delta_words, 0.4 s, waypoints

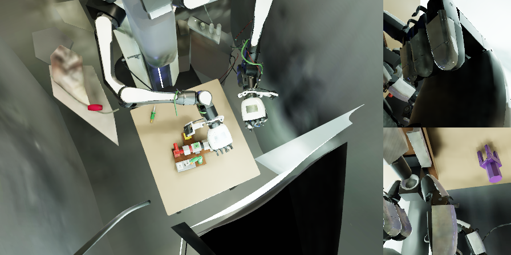R 137 1412 354, 64 75 16, -28 3 96, 24, tips 43 98 65, 46 48 71, 22 75 5, 35 74 -9, 46 75 -28. L 261 1388 427, -33 91 -26, 5 -26 -96, 16, tips 39 -95 71, 39 -51 72, 22 -73 14, 36 -74 -2, 51 -73 -16. Camera 1452, 0 96 28, 100 0 0

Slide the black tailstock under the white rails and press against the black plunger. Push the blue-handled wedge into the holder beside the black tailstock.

R left 12 down 2 near 3 tipaway 0 close 16t500500500 L right 0 tipaway 0 close 16t500500500i500500500m500500500
